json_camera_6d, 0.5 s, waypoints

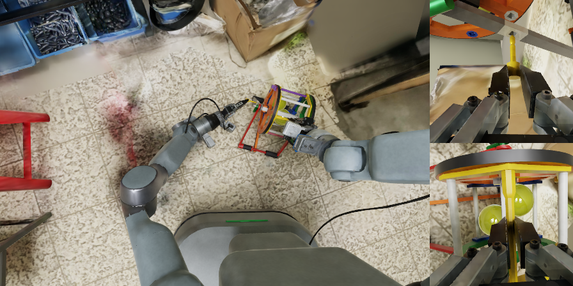R 260 -81 839, -18 -43 88, 27 -89 -38, 8. L 130 -173 990, 84 -51 19, -11 18 98, 12. Camera 1105, 9 -5 -100
{"right": {"position": [0.260, -0.081, 0.839], "rotation": [-0.945, -0.170, -0.279, 0.270, -0.887, -0.376], "gripper": 0.008}, "left": {"position": [0.130, -0.173, 0.990], "rotation": [0.531, 0.842, -0.093, -0.111, 0.178, 0.978], "gripper": 0.012}}

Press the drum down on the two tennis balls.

{"right": {"position": [0.260, -0.083, 0.840], "rotation": [-0.945, -0.172, -0.279, 0.272, -0.886, -0.375], "gripper": 0.000}, "left": {"position": [0.132, -0.173, 0.990], "rotation": [0.532, 0.842, -0.092, -0.111, 0.177, 0.978], "gripper": 0.000}}
